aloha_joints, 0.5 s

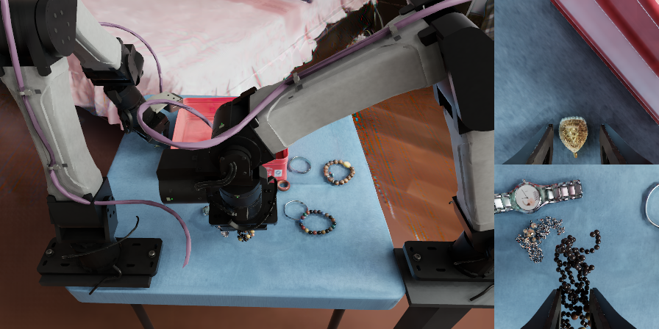R joints 91 117 86 -61 19 89, 50 65 68, 32 -2 -95, 3 -100 3, 20. L joints 2 101 50 -25 13 40, 329 281 17, 25 -22 -94, -65 -76 1, 32. Camera -314 47 557, 72 3 -70, 2 -100 -1
[0.026, 1.757, 0.870, -0.438, 0.229, 0.698, 0.35, 1.587, 2.038, 1.497, -1.057, 0.328, 1.555, 0.22]

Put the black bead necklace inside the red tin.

[0.025, 1.629, 1.027, -0.714, 0.229, 0.697, 0.36, 1.128, 1.937, 1.543, -0.886, 0.166, 0.461, 0.06]
